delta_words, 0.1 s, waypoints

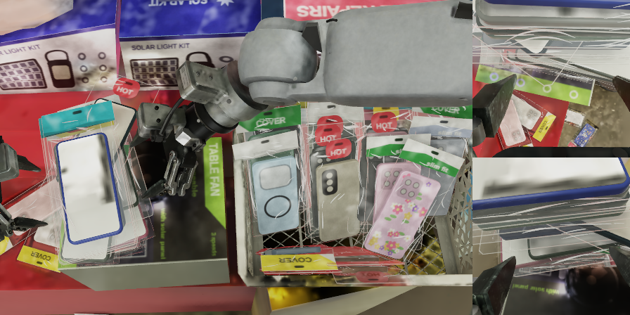R -152 698 285, -68 71 -19, -27 -1 96, 88. L -296 698 243, 45 88 13, 27 1 -96, 88. Camera 1123, 0 92 40, 100 0 0

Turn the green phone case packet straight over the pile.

R left 10 near 5 tipaway 0 L right 6 away 2 tipaway 0
